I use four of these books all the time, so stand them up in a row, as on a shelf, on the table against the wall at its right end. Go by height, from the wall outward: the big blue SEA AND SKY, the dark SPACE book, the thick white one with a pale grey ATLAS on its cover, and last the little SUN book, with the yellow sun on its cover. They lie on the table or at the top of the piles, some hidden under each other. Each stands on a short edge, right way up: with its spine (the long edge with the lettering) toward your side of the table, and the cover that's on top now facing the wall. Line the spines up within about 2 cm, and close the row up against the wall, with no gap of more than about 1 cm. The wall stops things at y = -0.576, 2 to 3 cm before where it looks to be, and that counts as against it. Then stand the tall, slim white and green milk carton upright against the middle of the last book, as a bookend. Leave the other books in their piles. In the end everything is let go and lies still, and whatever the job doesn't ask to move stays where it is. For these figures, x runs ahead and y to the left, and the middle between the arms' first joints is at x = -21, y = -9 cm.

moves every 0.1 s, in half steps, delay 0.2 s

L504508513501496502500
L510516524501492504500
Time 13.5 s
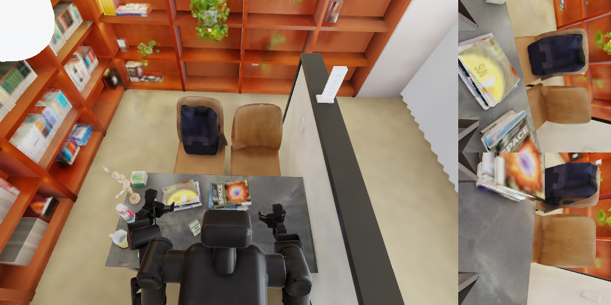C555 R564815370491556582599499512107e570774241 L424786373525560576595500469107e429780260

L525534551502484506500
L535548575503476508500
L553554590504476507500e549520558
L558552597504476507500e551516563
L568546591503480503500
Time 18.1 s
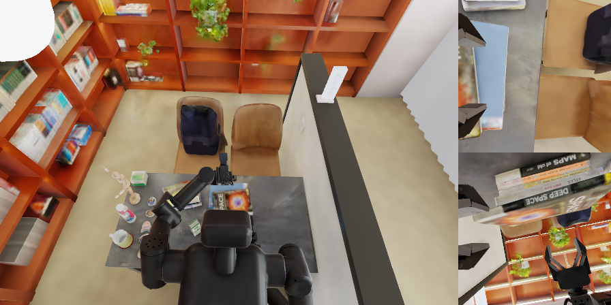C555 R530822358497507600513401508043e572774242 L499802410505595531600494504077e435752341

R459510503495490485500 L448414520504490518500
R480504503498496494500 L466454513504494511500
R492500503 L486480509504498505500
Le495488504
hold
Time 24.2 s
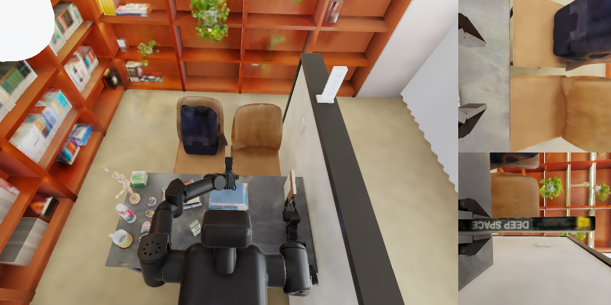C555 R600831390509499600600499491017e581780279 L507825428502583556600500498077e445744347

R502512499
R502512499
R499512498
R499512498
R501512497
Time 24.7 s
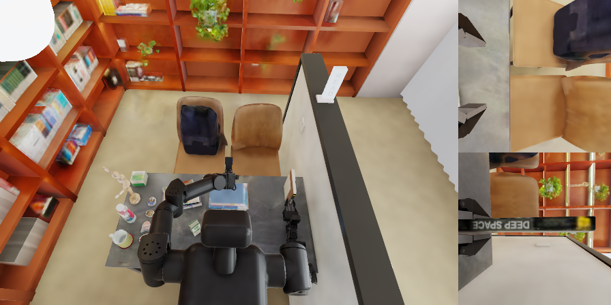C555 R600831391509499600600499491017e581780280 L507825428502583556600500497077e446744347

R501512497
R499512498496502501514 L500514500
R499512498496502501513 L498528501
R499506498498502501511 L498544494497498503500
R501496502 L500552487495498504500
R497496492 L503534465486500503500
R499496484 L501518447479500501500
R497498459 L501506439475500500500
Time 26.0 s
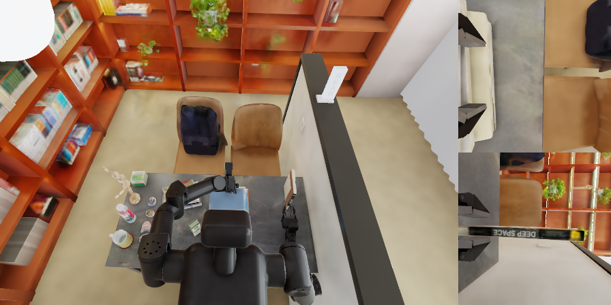C555 R596831379509500600599492491029e583779267 L507834414500593537600500499077e446746346

R404464471498484450500 L496440508499500498500
R401466468498486450500 L491404509503502497500
R392476460496488451505 L473386509506504492500
R386482456498492450505 L458384508506504487500
R380494451496496451507 L443388506501502497500e423476496
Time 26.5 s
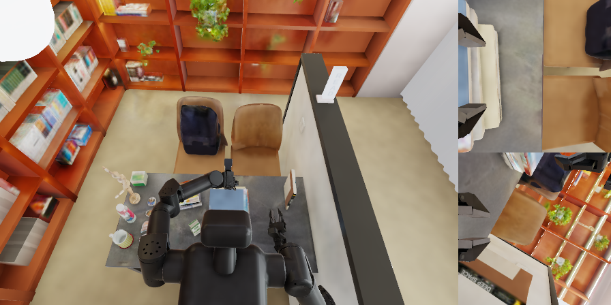C555 R569823370495503600582443506030e588773250 L505818413504594535600497497077e437743348

R375498449495498453505 L436390504498502507500e448470501
R375502455497500453506 L456404506497498505500
R379506465497500453500 L464420512501494508500
R382512482497500453500 L484456508501496504500
R387518496496500451500 L496484506
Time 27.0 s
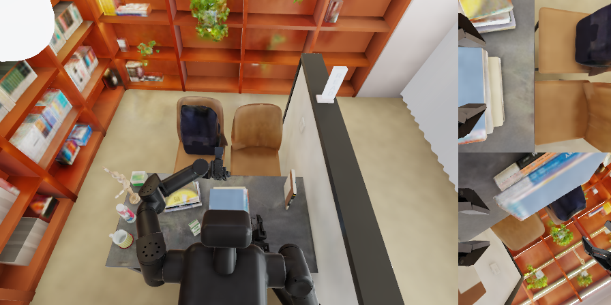C555 R539824359496509599545411510039e577773243 L493793414501594533600500498077e424735348

R396522510495500453500e430532549 Le494478506
R400524516496502455500e434534566 Le494474508
R424512519499498466500 L495496504
R446504514500498481500 L498498501
R479504507501500491500 L499502498
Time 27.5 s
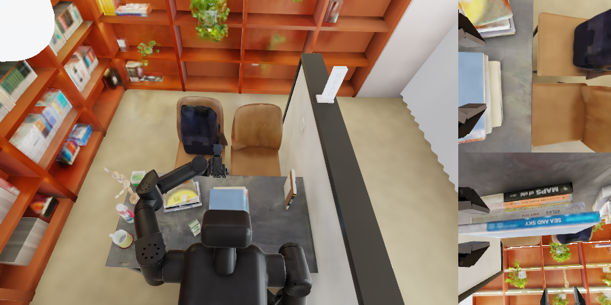C555 R514830360502514599505401514039e560779249 L492791414501594534600500499077e423731349

R489500504e503504516 Le499486504
Re510504511 Le499486504
R499494503 L497498503
hold
hold
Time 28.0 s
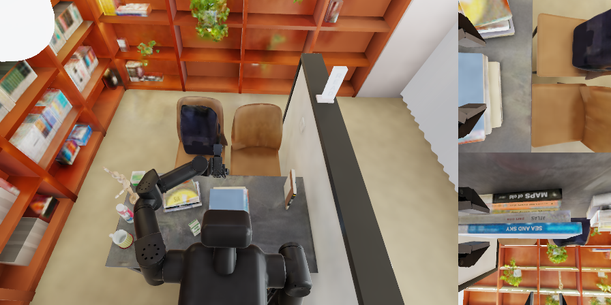C555 R512831361503514599501401514039e557780253 L492791414501594534600500498077e422730350

hold
hold
hold
hold
R502500506
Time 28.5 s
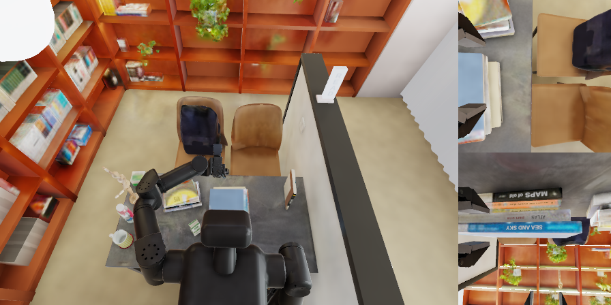C555 R512830361502514599501401513039e558781255 L492791414501594534600500499077e422730350

R506498511502496499500
R507500527e523510532
R508502542501498497500e522512547
R500498551
R499502549
R499504534
R500502525e507504534
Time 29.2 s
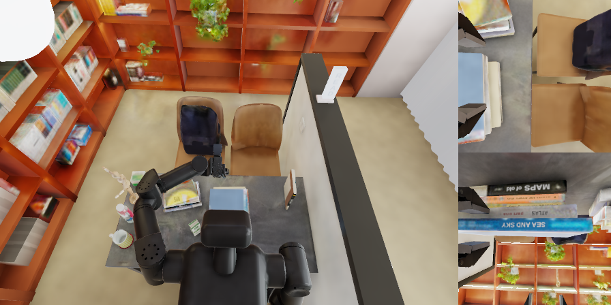C555 R513831369500512599500401512039e561782261 L492791414501594534600500499077e422730350

R499504511500500500461e513504527
R498496507502498499461
R498500501500498500473
R498502501500500500481
R498502501498500501481
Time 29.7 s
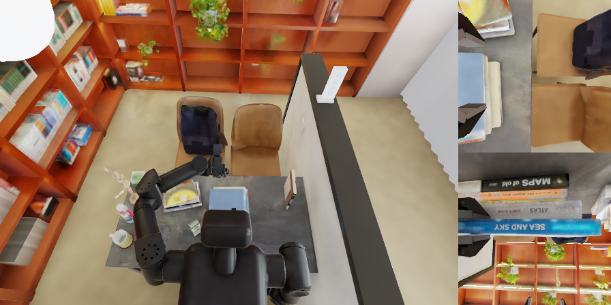C555 R513831373500512599500401512020e562783267 L492791414501594534600500499077e422730350

R498502501498500501481
hold
hold
hold
R499490498502500499490
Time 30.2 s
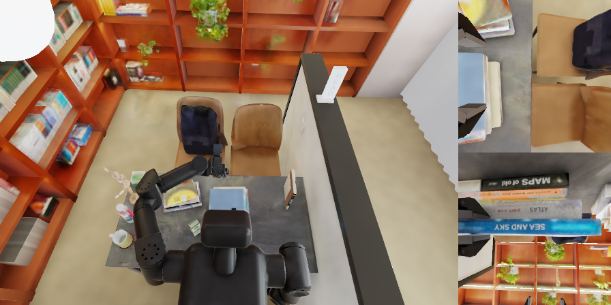C555 R513830373500512599500401512019e562783267 L492791414501594534600500499077e422730350

R499478498504500499490
R511446509510500505490
R523422518512502511483e542498505
R560416541512510523484e552496510 Le497478505
R580416564514514535484 Le498476507
R600416572514518535484 L497494503
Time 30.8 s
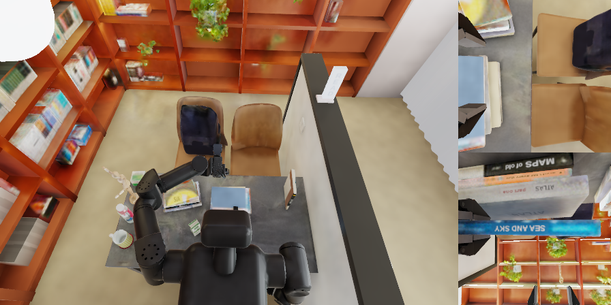C555 R518821376502510599510401510017e568783266 L492792414501594533600499499077e422729350

R605418568512518536490
R604410554513516538490 L506516500503500501500
R604402541515518537490 L511532503504500501500
R599394520515518537490 L528566503508500499500
R596390502516516537490e535484465 L535594509515498499500e535540497
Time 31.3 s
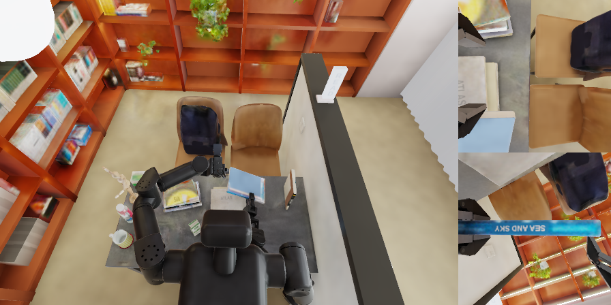C555 R543804390513507599545411501017e578780265 L493794415500593536600500499077e424730350

R590384480518514534490e532480451 L541616503515498501500
R586382467518514530490 L542620505515498501500
R587390465518512534490 L546616504515500499500
R596398466516512537490 L541610503513500502500
R613412477518508540490 L530582501509500501500
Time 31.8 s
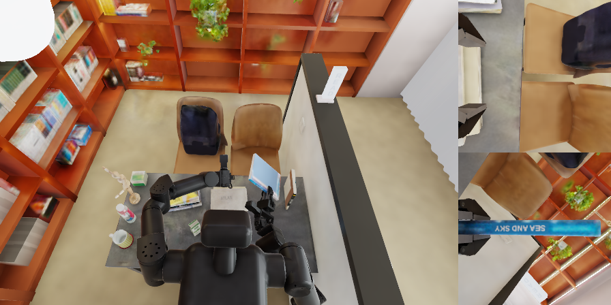C555 R563780385522504597572432487017e583776254 L502819420500586551600500501077e433741348

R621426489519504544490 L521552499506500500500e538536481
R634452504516502543490 L509522503e517522488
R634470516515498546490 L507510496
R637490524513496544490e518500517 L504500501
R636492528515494544490e530504532 L503498503
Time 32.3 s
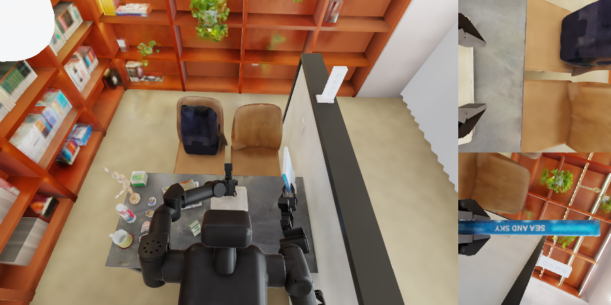C555 R590769385518504598595472484017e584773245 L506831420498583555600501502077e443749345

R606530526512496530490 L503498503
R580570518510500518490 L503498503
R537606509504500511490 L503496501
R514614504 L501498502
R499616503e492514534
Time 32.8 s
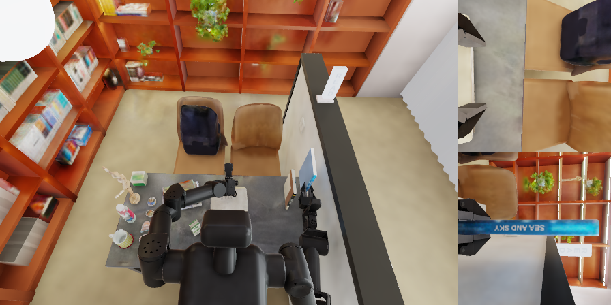C555 R613785389513502599599500487017e585775252 L506831420499583555600500502077e443749345

R501616504e500514544
R504604505
R500592506
R501574508
R501562508e500508563
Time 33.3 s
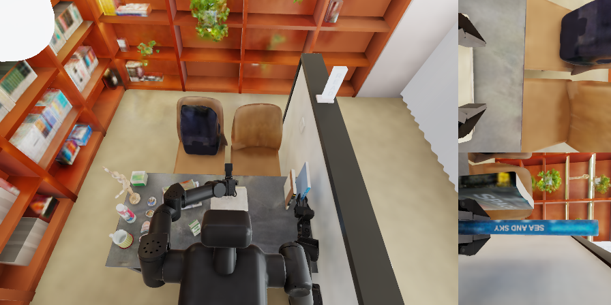C555 R612816389512502599599500488017e581779262 L506831420499583555600500502077e443749345

R503542509e507502559
R503534509
R505520509
R503514509
R502514506
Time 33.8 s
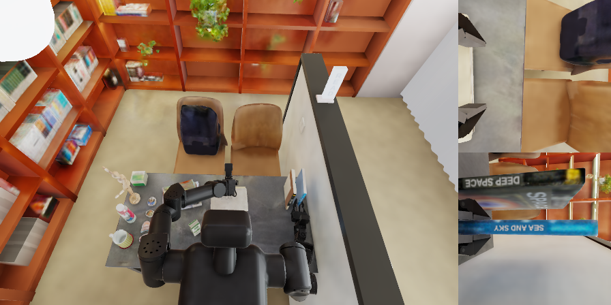C555 R612829389512501599599500488017e580781275 L506831420499583555600500502077e443749345

R501514504
R501510502
R502510499e510498505
R501510497e509498503
R497510499
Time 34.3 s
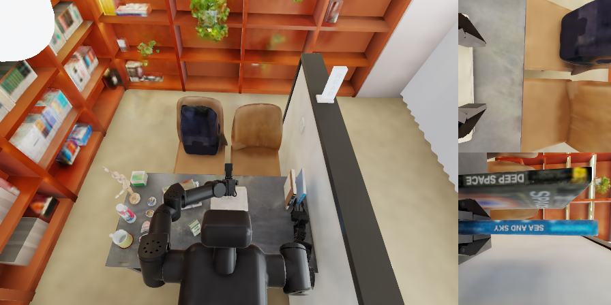C555 R613830390513499599599501487017e579781281 L506831420499583555600500502077e443749345

R499510498
R499510498
R499508498
R499508498
R499508498498500501514 L500512500
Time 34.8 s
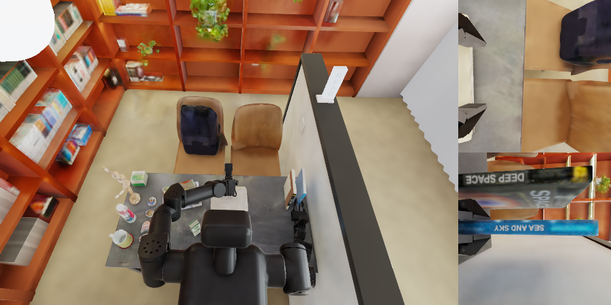C555 R613830390513499599599500487017e580781281 L506831420499583555600500502077e443749345

R499508498498500501513 L502526499
R499506498498500501510 L506542492498500501500
R501496502 L508552485496500499500
R501494491 L506536466487500500500
R500496481 L504516448481500500500
R496500457 L507504458485502499500
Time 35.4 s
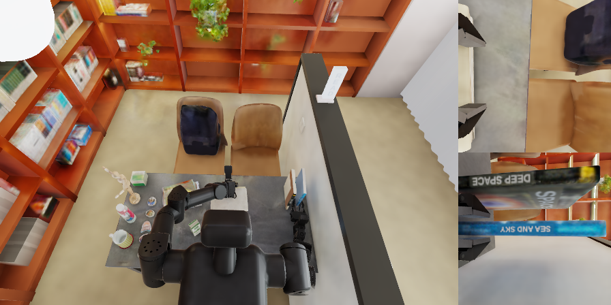C555 R612832390513501599599500487027e580780279 L506839419499585553600500502077e446751343

R494500439e518494439 L504506467487502500500
R462490437497498484500e523488418 L503490489492502501500
R421476446496492468500 L502472506e494496502
R395462463494490458500 L485442499501508496500e441492501
R386458475492492450500 L468424481502514487500
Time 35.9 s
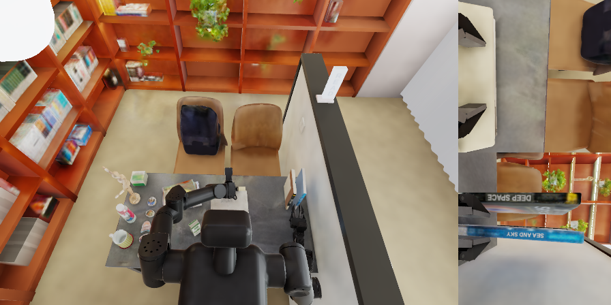C555 R607829379513500599599491487027e583779266 L507838413499590544600500502077e442750343

R382456480496490449500 L430446460504530480500
R381462479496490451500 L408466444506542473500
R382476480494492451510 L391480425506538479500
R379484484494492451510e487490468 L396482410508534485500
R379496484495492453514e487496481 L411482397511530488500e375476405
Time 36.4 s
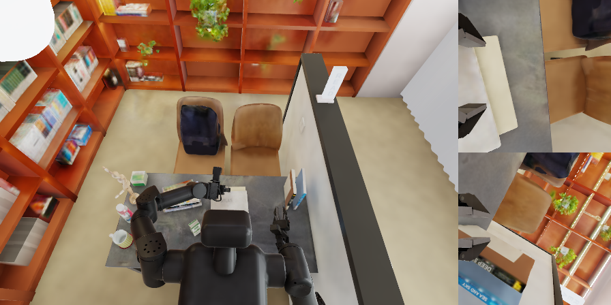C555 R578820373506502600584446496029e582775248 L494825404526586544596483477077e413745338

R374502483494488451510 L415484391513526494500e392476397
R376516482494490451511 L427484383511522494500
R375524485495492453507 L430482384511520496500
R375536487495492453505e461520528 L429486382512522498505
R375548487492492452500e461524540 L427490381513524500505
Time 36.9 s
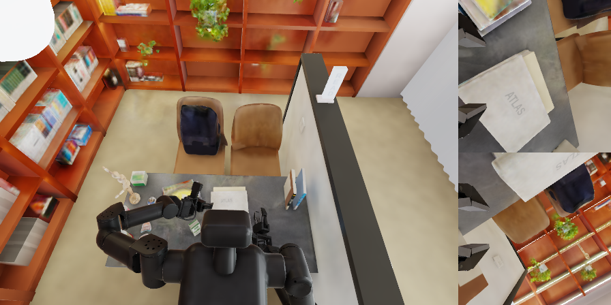C555 R545822369500506600544410506048e573776246 L472818376547576545583480448077e383735312

R376550489493490454500 L423502382517528507500
R380550489494490458500 L421512383519532513500
R413538491496492468500 L434516398515528514500
R441526494496496480500e480512540 L445516417513522513500
R475512500499498492500e502508531 L472510453506512506500
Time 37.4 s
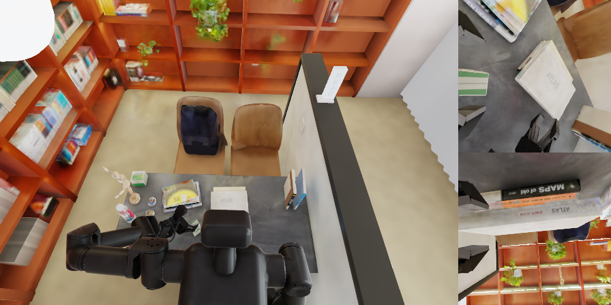C555 R517834365497512599504401513050e561780253 L455817349554571545566497425081e371721292

R484498503 L487508481
hold
hold
hold
hold
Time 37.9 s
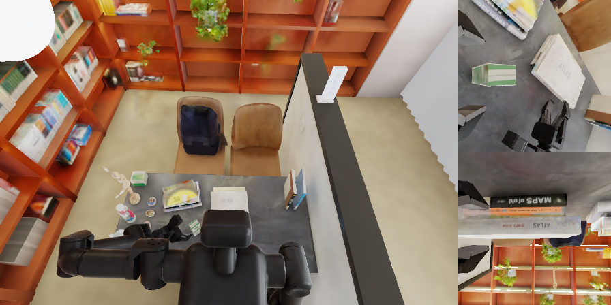C555 R514836365497513599500401513050e559782258 L451819343555571544562500422081e370717287

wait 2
R500500506
R499502515
R498504532
R498504545e506510551
R501500552e509510558
R495496554
R498500539
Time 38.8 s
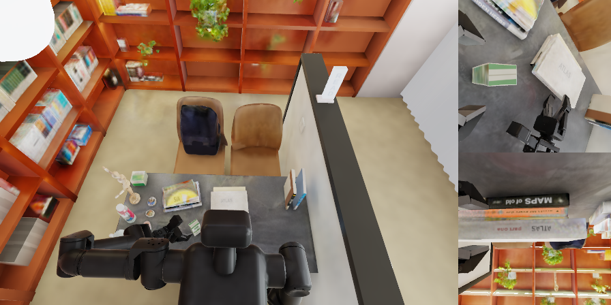C555 R514837372498514599501401514050e560783263 L451819343555571544562500422081e370717287

R497500524
R500500513500500500460e510502524
R500498506500500500460e514502523
R497494503501498497462
R497504499497500499471
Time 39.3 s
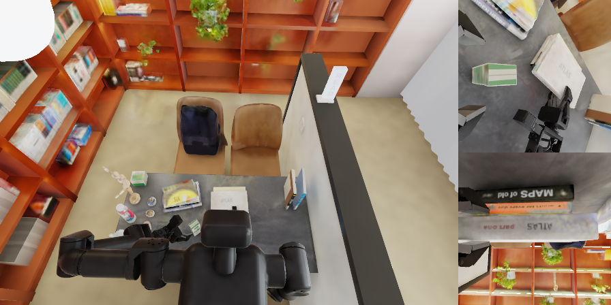C555 R514837378497513599500401513034e560784271 L451819343555571544562500422081e370717287

R497504499498500501471
R497504499498500501471
R497504499
R497504499
R499504498
R499504498
R499492498500500500490
R499480498503500501490
R509450503509500508490
R522426509513502515473
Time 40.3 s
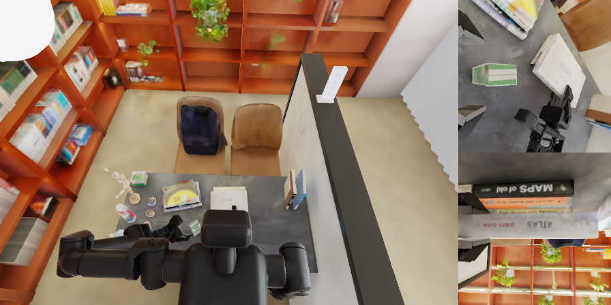C555 R514836379497512599499401512029e562784272 L451819343555571544562500422081e370717287

R556434530508504531475e565492499
R582446549503506546475e576488506
R600450553504510545475
R598452547506512549490
R599464530506512549490
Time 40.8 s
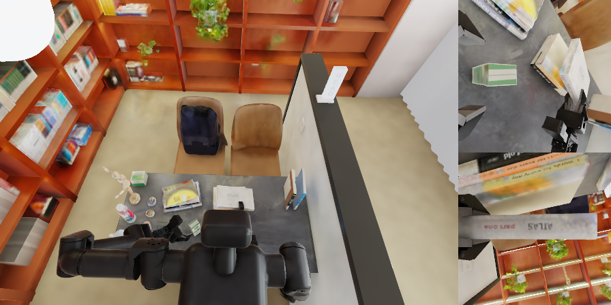C555 R525827383496513599526404513026e574782270 L451819343555571544562500422081e370717287

R604468520507514546490
R602478510509516546490
R600480503511518547490
R595486500509516546490
R590488499509514546490
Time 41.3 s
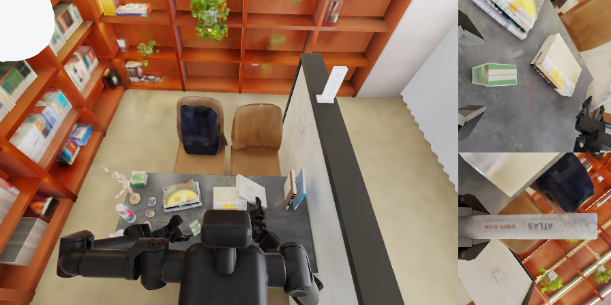C555 R548823388502511599568427507026e584779266 L451819343555571544562500422081e370717287

R582484504511512547490
R575484504511508547490
R566480508513506546490
R562480509513504546490
R559484512513502546490
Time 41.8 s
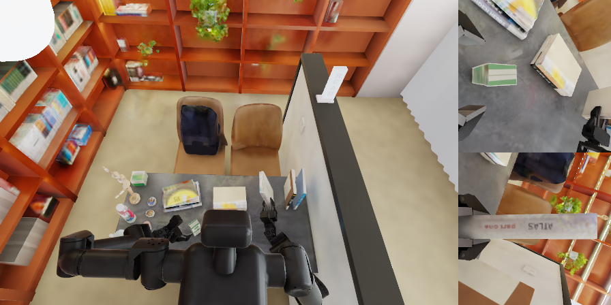C555 R568823387506508600594465497026e587777263 L451819343555571544562500422081e370717287

R562486515515504546490
R559508518511504526490
R554528522505504509490
R540530520
R527520518
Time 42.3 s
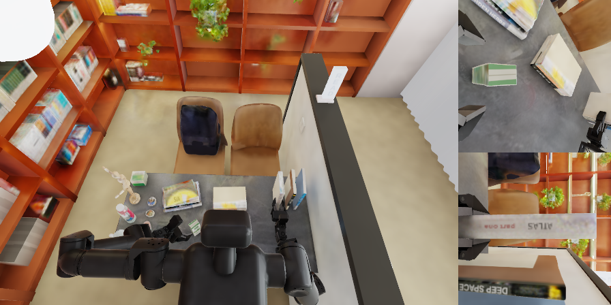C555 R581826389505503600600499495026e585779268 L451819343555571544562500422081e370717287

R511512515
R506510513
R504510507
R506510504
R505508503
